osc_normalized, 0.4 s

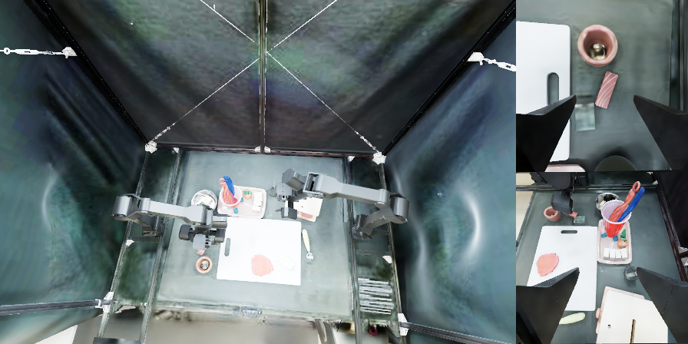R 89 -90 208, 2 58 -82, 100 -4 -1, 85. L -58 227 64, -33 10 -94, 5 99 8, 86. Camera -245 -32 1245, 40 2 -92, 2 -100 -2

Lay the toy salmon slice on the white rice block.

[0.000, 0.000, 0.000, 0.000, 0.000, 0.000, -0.99, -0.036, 0.044, -0.087, -0.062, 0.106, -0.321, -1.00]
